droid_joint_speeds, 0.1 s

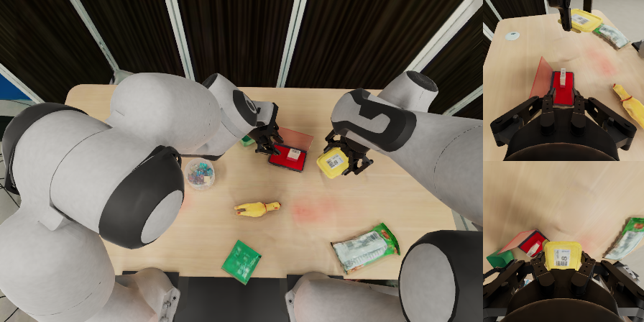R joints -7 -7 -6 -148 13 130 -12, 381 -302 144, -16 22 -96, -82 -57 0, 72. L joints -26 24 -5 -123 -65 139 82, 453 -133 90, -15 -63 -76, -97 23 0, 36. Camera 77 -16 898, 37 0 -93, 2 -100 1

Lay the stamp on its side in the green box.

[-0.02, -0.01, -0.03, -0.02, -0.02, 0.00, -0.03, 0.29, -0.02, 0.06, -0.01, 0.11, 0.19, -0.08, -0.11, 0.58]
